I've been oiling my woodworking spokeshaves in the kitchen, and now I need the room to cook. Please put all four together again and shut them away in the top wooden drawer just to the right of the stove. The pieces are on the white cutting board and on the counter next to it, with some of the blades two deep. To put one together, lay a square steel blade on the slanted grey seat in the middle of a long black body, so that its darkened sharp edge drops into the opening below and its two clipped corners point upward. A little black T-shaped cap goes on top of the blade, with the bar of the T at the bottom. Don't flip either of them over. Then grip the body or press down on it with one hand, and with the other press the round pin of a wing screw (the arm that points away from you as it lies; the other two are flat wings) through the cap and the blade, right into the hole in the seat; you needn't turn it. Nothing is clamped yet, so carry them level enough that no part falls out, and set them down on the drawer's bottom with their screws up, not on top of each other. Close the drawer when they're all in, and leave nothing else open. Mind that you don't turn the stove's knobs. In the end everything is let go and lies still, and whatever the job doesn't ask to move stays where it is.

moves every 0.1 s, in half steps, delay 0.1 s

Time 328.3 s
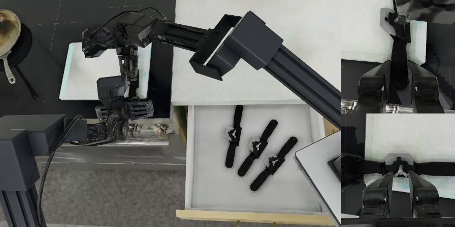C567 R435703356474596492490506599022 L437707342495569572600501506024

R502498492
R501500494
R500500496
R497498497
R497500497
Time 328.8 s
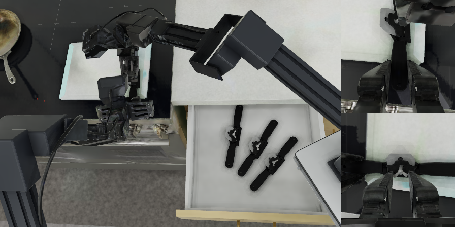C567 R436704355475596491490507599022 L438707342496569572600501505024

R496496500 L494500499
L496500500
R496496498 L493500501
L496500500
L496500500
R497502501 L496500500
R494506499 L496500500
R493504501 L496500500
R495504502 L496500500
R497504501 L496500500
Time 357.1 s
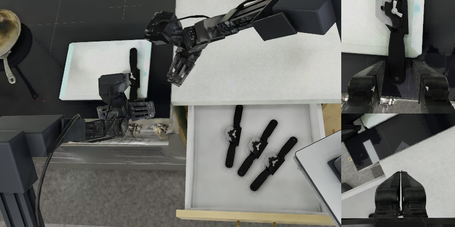C567 R474692348461591512547508588000 L439709340500578562600497504040

R578494499509536504500 L499472522475502493500
R566494500507530503500 L499474522480502495500
R572496502509530500500 L499472522479502497500
R580502498512534499500 L498474523475502502500
R572502498510528498500 L497472525479502501500
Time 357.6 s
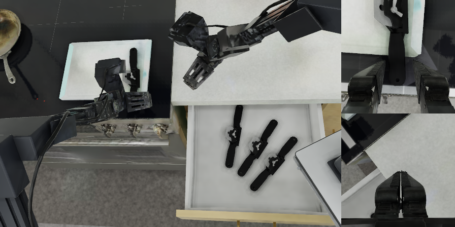C567 R486692347464590526565504576000 L439708340504590544600493505040

R574504497511528496500 L494472523480504510500
R579506497511530496500 L497474521480502510500
R579508495511530496500 L500480520478502510500
R554504498506518496500 L506486516487504505500
R546506497504514495500 L508496510495502502500
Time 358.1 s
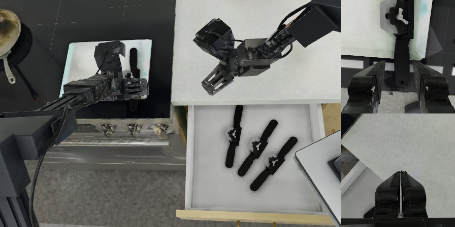C567 R499693346472588539578497563000 L437705342499596528600499504040

R544506496504514495500 L508500512
R544506496507514494500 L509500513499502502500
R540506494504512495500 L508500512
R536506495503510495500 L509498513
R530506492502508496500 L510498511
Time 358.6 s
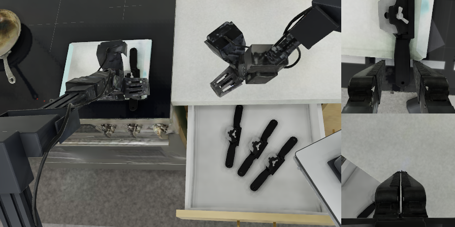C567 R505694346477586545583492556000 L437707342499597526600500504040

R530506492502506496500 L509498513
R528506491502506496500 L509498513
R528508491502506496500 L509496513
R524508491500506496500 L510494516
R518508491 L510492516
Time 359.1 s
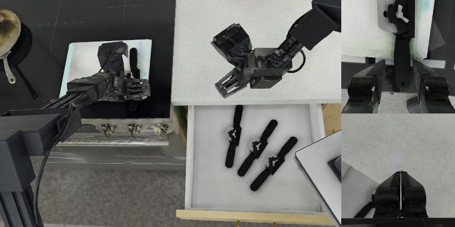C567 R508694347480585549585490552000 L437708342499597525600500504040

R516508490 L508492515
R513508491 L509490513
R515508492 L509490513
R515508492 L508492510
R512506492 L505494509
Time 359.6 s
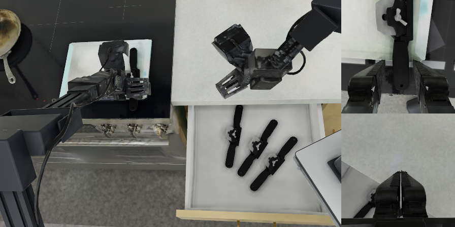C567 R509695346481585548585490551000 L438708343499596526600500503040

R510504498 L503496503
R505504498
hold
hold
hold
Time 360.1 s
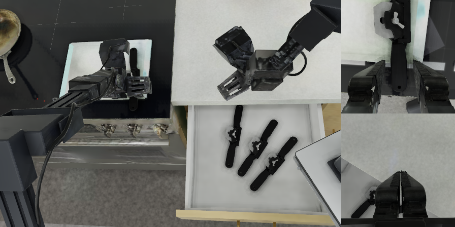C567 R510695345482586548585489552000 L438707343499596527600500503040

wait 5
L500500500497500501471
L500500500497500501471
L501498503500500500483
L501500503502500501489
L499500502500500500489
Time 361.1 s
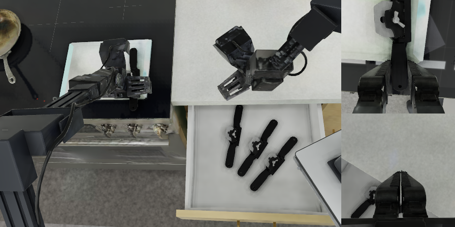C567 R510695345482586548585489552000 L438707343498597526600501504024

L501500503500500500489
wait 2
L500480500
L500458500
L500440500
L500424504
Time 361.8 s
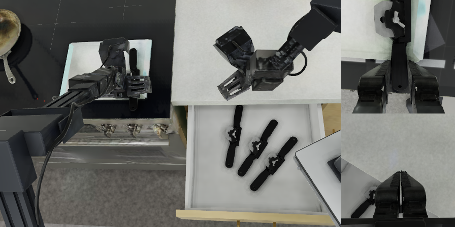C567 R510695345482586548585489551000 L438704343498597524600501504024

L500442504
L500464500
L501480498
L500482500
L502482501
